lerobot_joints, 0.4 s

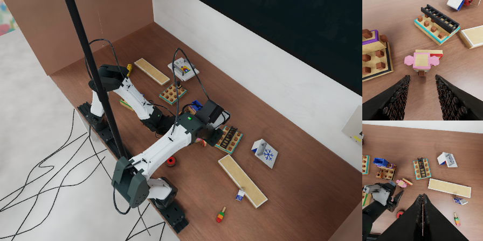R joints 5 63 62 -55 0 0, 283 -225 235, 57 4 -82, 8 -100 0, 0. L joints -59 110 53 6 -24 -26, 287 -88 43, 64 -29 -71, -41 -91 0, 51. Camera -168 -549 1070, 38 44 -81, 76 -65 0
{"right_j1.pos": 4.7, "right_j2.pos": 62.6, "right_j3.pos": 62.1, "right_j4.pos": -54.7, "right_j5.pos": -0.3, "right_j6.pos": -0.1, "right_grip.pos": 0, "left_j1.pos": -58.6, "left_j2.pos": 110.2, "left_j3.pos": 52.7, "left_j4.pos": 6.5, "left_j5.pos": -23.6, "left_j6.pos": -25.6, "left_grip.pos": 56}

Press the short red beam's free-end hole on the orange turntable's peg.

{"right_j1.pos": 4.7, "right_j2.pos": 62.6, "right_j3.pos": 62.1, "right_j4.pos": -54.7, "right_j5.pos": -0.3, "right_j6.pos": -0.1, "right_grip.pos": 0, "left_j1.pos": -56.9, "left_j2.pos": 113.2, "left_j3.pos": 53.7, "left_j4.pos": 9.3, "left_j5.pos": -21.6, "left_j6.pos": -23.7, "left_grip.pos": 56}
